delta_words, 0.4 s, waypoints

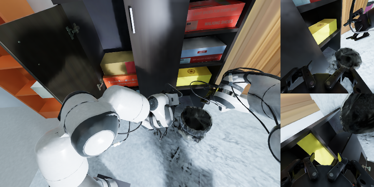R 397 681 594, -21 56 80, -59 58 -56, 89. L 167 671 554, 47 64 61, 66 20 -72, 90. Camera 1218, -9 73 68, 99 12 0

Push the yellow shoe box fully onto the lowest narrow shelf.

done
